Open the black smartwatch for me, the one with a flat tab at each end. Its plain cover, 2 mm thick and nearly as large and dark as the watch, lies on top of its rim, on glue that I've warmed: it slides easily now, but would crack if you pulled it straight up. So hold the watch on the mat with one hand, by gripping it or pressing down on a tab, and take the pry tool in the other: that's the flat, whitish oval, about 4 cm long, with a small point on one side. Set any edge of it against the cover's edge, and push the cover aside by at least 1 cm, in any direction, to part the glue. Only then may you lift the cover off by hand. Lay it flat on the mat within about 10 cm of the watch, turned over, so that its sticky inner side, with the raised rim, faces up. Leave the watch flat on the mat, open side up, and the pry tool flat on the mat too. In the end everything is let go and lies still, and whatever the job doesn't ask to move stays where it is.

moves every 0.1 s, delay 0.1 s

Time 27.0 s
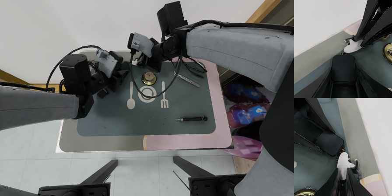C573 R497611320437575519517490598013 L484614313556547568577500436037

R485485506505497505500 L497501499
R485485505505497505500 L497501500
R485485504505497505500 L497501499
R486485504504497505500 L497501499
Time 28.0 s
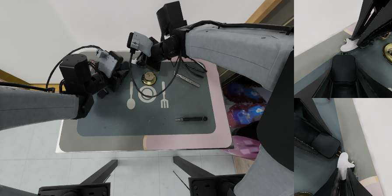C573 R496611321436574521517488598013 L484614313556547568577500436037

R488487501502498504500 L497501500
R488487501502498504500 L497501500
R488487501502498504500 L497501500
R489487501502498504500 L497501500
R489487501502498504500 L497501500
R489487501502498504500 L498501500
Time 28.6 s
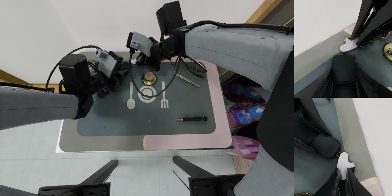C573 R496610321436574521517487598013 L484614312557546568577500436037

R489487501502498504500 L498501500
R489487501502498504500 L498501500
R490488500502498504500 L498501500
R493491499501498503500 L498501500
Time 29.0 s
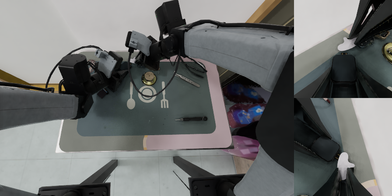C573 R494609321435573521516486598013 L484614312557546568577500436037

R496493499 L498501500
R497493500 L498501500
R498494500 L498501500
R498495499 L498501500
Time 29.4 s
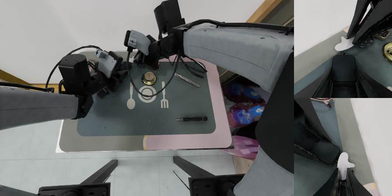C573 R493608322434572521516486598013 L484614312557546568577500436037

R498496499 L498501500
R498496498 L498501500
R498496498 L498501500
R499498498 L498501500
R500499498 L498502500
R501500497 L498501500
R501501497 L498501500
R502501497500500500500 L498501500
R503503496 L498501500
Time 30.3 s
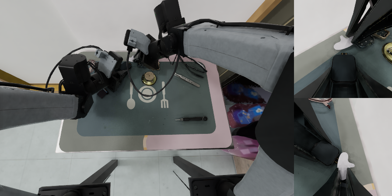C573 R493608322434572521516485598013 L484614312557546568577500436037

R504504495 L498501500
R505504495 L498501500
R506506493 L498501500
R507506494498500498500 L498501500
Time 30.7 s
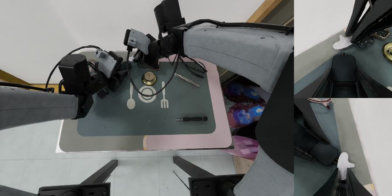C573 R493608322434572522516485598013 L484614312557546568577500436037

R507505494 L498501500
R506504495 L498501500
R506504495 L498501500
R505503495 L498501500
